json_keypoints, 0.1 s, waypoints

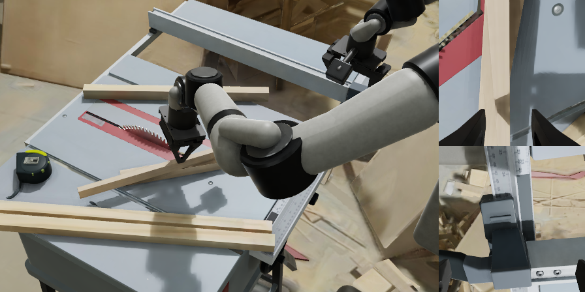R 307 -179 116, 1 -1 -100, 100 0 1, 89. L 498 196 76, 6 12 -99, -87 50 0, 32. Camera -40 770 931, 41 -55 -73, -79 -61 1
{"right": {"points": [305.2, -177.9, 236.0, 252.3, -178.9, 115.3, 361.4, -178.5, 116.7]}, "left": {"points": [490.1, 181.9, 195.1, 475.3, 209.1, 76.3, 520.5, 183.0, 76.1]}}

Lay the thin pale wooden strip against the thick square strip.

{"right": {"points": [304.0, -176.3, 236.0, 251.1, -177.3, 115.3, 360.2, -176.9, 116.7]}, "left": {"points": [491.6, 181.4, 195.9, 477.5, 208.5, 76.9, 522.5, 182.5, 77.0]}}
